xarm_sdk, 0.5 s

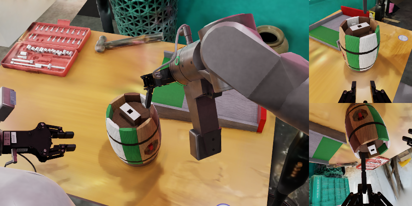R 413 -89 272, 44 51 -73, -56 80 22, 9. L 334 106 129, 41 -78 -47, -88 -47 0, 28. Camera 12 -202 725, 60 17 -78, 19 -98 -8
right.set_servo_cartesian([412.6, -89.4, 272.2, 163.3, 39.9, -156.1])
right.set_gripper_position(112)
left.set_servo_cartesian([333.5, 105.7, 129.4, 179.8, -62.3, -62.0])
left.set_gripper_position(335)

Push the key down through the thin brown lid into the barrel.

right.set_servo_cartesian([402.9, -34.8, 273.1, 180.2, 40.0, -126.8])
right.set_gripper_position(0)
left.set_servo_cartesian([333.6, 105.6, 129.4, 179.6, -62.3, -61.9])
left.set_gripper_position(325)
